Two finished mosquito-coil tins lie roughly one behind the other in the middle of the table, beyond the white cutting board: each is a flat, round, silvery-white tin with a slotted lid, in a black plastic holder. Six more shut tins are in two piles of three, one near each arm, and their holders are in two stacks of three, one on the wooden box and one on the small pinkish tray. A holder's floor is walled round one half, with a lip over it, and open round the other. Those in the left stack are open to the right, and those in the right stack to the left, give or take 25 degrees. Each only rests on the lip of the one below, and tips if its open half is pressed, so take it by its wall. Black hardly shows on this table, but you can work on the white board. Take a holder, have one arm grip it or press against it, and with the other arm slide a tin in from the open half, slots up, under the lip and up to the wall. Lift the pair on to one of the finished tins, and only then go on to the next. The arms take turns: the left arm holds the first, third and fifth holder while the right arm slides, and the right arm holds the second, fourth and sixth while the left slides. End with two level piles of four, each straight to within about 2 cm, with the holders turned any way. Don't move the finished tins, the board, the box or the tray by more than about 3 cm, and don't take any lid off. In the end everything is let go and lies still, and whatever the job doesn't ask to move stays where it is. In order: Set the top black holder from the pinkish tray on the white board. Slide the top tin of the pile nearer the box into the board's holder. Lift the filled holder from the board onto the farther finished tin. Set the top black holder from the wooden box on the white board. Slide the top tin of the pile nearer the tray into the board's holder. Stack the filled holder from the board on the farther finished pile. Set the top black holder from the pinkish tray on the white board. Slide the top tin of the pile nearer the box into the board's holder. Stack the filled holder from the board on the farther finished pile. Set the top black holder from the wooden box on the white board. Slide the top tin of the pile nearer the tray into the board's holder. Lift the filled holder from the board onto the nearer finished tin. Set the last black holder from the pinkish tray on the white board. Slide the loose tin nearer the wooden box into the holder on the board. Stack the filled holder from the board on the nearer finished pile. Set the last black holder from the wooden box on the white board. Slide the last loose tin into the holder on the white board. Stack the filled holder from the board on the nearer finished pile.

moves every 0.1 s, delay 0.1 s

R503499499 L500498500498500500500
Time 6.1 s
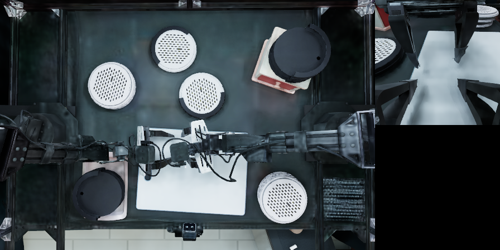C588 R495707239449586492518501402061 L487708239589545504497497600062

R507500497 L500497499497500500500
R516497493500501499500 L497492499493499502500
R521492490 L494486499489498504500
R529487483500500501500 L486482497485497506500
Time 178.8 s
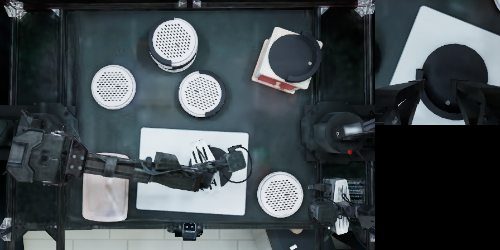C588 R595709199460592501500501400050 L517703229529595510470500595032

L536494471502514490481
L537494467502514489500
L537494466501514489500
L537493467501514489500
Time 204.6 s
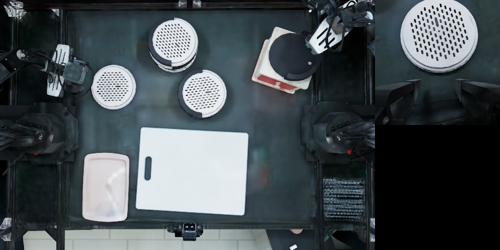C588 R587685320487598517427503431019 L413708295539592492522499598050

R495480493499499500490
R487472491501497501490
R482468488502497501490
R475473481503496501490
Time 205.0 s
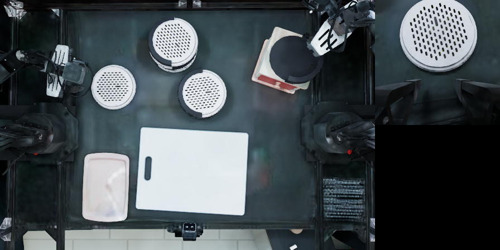C588 R586680316488598514428501431019 L413708294539592492521499598050

R471479476502496501490
R478485483502496501490
R478490483502497501490
R475492480502498501490
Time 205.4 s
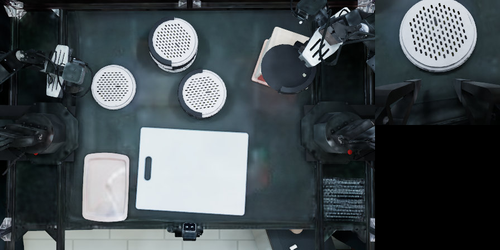C588 R578676309487598513431501428019 L413708294539592492522499598050

R475493480502496501490
R474495477502496501490
R474496475502497500490
R477497478501496500490
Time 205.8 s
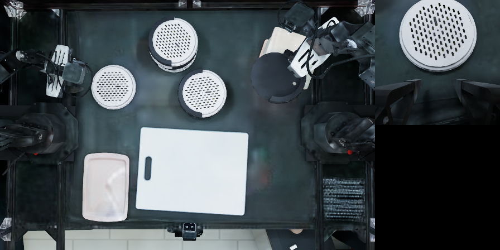C588 R569675302487598514432502427019 L413708294539592492522499598050

R477497477501496501490
R475498475501497501490
R477498478501497501490
R476498477501496500490
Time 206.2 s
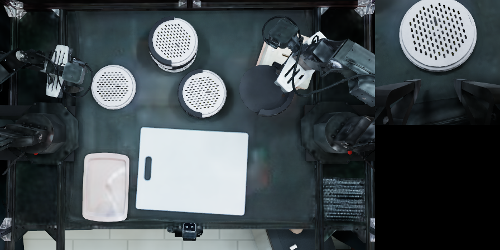C588 R561674293486598514435501424019 L413708294539592492522499598050

R473497476501497500490
R475496479501496501490
R473495478501496501490
R471495477501497501490
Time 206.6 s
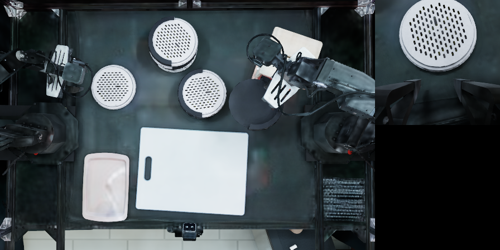C588 R553675285486598513437501422019 L413708294539592492522499598050

R473495479501496501490
R473494478502496502490
R471494477502497502490
R474494479501497502490
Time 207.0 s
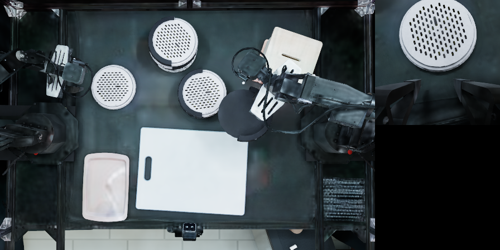C588 R545675277486598513440502420019 L413708294539592492522499598050

R472496478501496502490
R470498476501497502490
R474497478501497502490
R473502477501496502490
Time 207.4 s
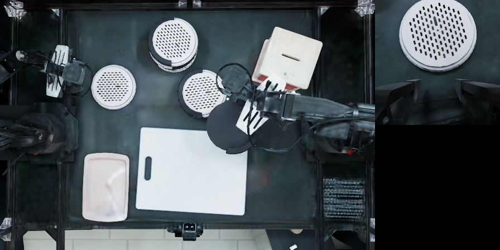C588 R537676269486598512442502418019 L413708294539592492522499598050

R471506477501497502490
R473507478501497502490
R473510478501497502490
R473515478501497502490
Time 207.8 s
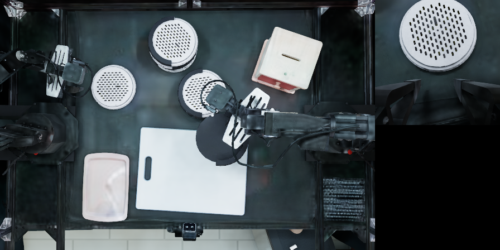C588 R529680261486598512445502417019 L413708294539592492522499598050

R472517476501497503490
R473519476501496503490
R473521477501496503490
R473522478501497503490
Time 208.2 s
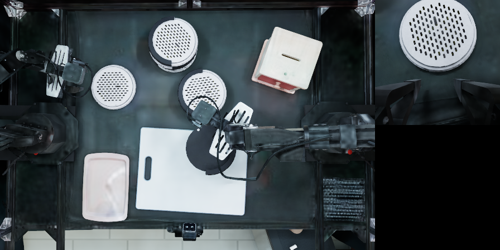C588 R521689253486598512447503415019 L413708294539592492522499598050

R478514483500498503490
R478514482500497503490
R477514482500498503490
R478514481501498503490
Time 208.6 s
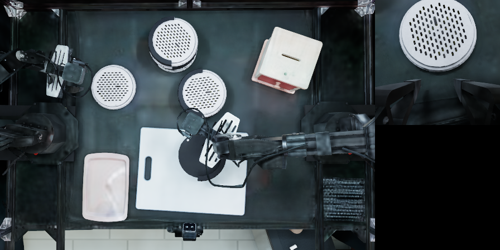C588 R515698248486598511449503414019 L413708294539592492522499598050

R481509484501497503490
R484505486500498503490
R486503489500498503490
R486501490500498503490
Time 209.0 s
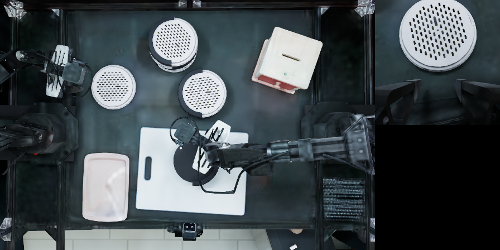C588 R511704243486598511451503413019 L413708294539592492522499598050

R487500491500499503490
R488499492500499503490
R489497492500499503490
R489496492500499503490
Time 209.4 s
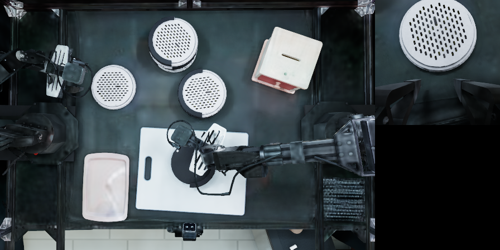C588 R509708241486598511451503413019 L413708294539592492522499598050

R489497492500499503490
R490497493500499503490
R491494494500499504490
R493492496500499503490
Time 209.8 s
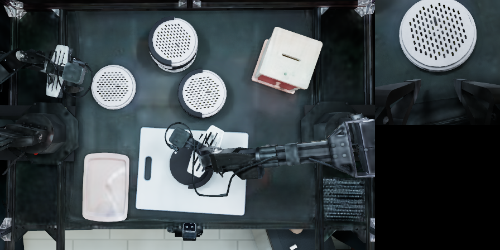C588 R508709240486598511452503412019 L413708294539592492522499598050

R493491496500499503490
R494492496501499503490
R494491497500499503490
R495492497
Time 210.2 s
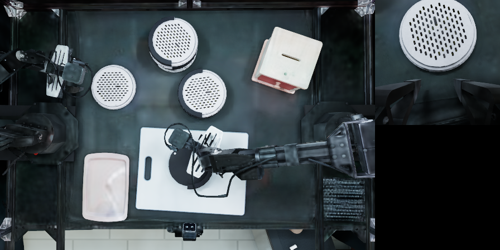C588 R507709239485598511452503412019 L413708294539592492522499598050

R496494498
R497494499
R499495499
R499496500
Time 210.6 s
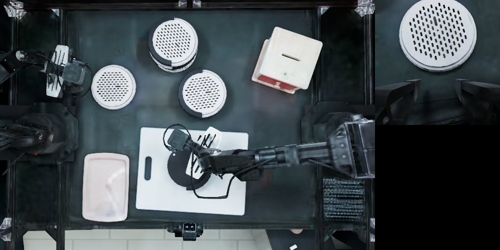C588 R506708239484598511452502412019 L413708294539592492522499598050

R499497500
hold
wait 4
R501506500
R500510499
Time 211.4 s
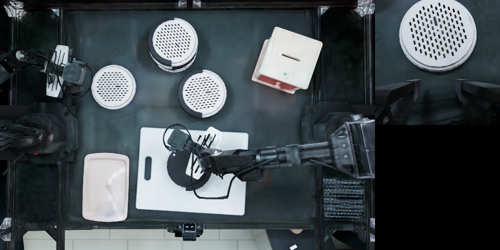C588 R506708239483598511452501412019 L413708294539592492522499598050

R501510500501500500522
R504511501501500498522
R506511501501501497517
R506511501
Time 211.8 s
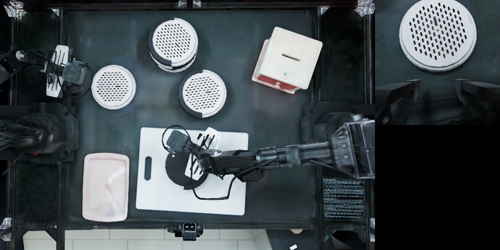C588 R504707238480597511453500412038 L413708294539592492522499598050

R506512502500501497500
R506511501
R506510502
R503501502
